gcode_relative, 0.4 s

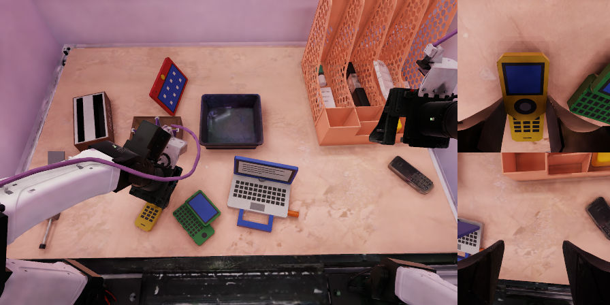R 281 -321 208, 60 10 -80, -1 -99 -13, 68. L 222 189 19, 23 -11 -97, -42 -91 0, 44. Camera -24 18 701, 48 -1 -88, -1 -100 0

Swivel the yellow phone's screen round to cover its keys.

T1 G91 G1 X0.0 Y0.0 Z0.0 A0.0 B0.0 C0.0 S67.7
T2 G91 G1 X19.1 Y5.8 Z40.6 A-1.0 B-2.0 C-21.9 S0.0
